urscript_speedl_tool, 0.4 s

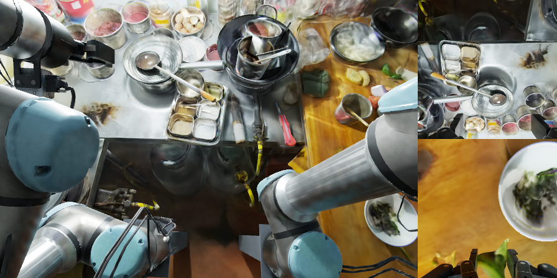R 592 798 188, 0 100 -1, -40 0 -92, 42. L -253 388 334, 1 89 46, -100 -1 5, 87. Camera 988, -1 93 38, 100 1 0

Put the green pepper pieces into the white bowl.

speedl(in_tool([0.100, 0.116, -0.006, 0.00, 0.00, -1.20]), a=5) # right
rq_move(135) # right
speedl(in_tool([0.000, 0.000, 0.000, 0.00, 0.00, 0.00]), a=5) # left
rq_move(1) # left
